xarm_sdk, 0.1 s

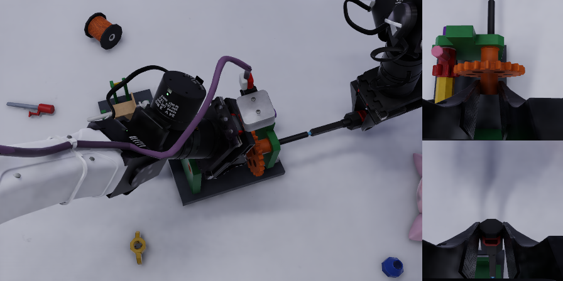R 383 -293 86, 8 -25 -96, -95 -31 0, 28. L 311 -71 93, 27 -82 -51, -95 -32 0, 22. Camera 3 12 706, 47 -5 -88, -1 -100 5
right.set_servo_cartesian([383.5, -293.4, 86.5, -180.0, -15.5, -71.7])
right.set_gripper_position(267)
left.set_servo_cartesian([310.7, -71.0, 92.9, 179.8, -59.5, -71.2])
left.set_gripper_position(210)

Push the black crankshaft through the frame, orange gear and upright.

right.set_servo_cartesian([381.0, -283.8, 87.3, -179.7, -15.1, -71.3])
right.set_gripper_position(0)
left.set_servo_cartesian([310.4, -70.8, 93.0, 179.8, -59.4, -71.3])
left.set_gripper_position(0)
